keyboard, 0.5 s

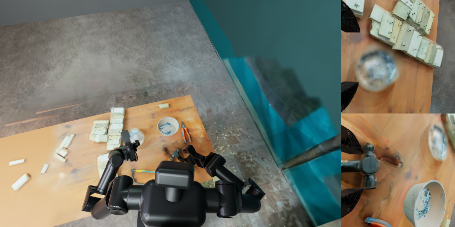R 118 1406 508, -53 71 46, 66 0 75, 60. L -262 1294 541, -22 80 56, 93 0 37, 85. Camera 1473, 2 85 53, 100 -2 0

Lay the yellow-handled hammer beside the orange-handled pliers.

R> a1 f10 s4 q1 x1
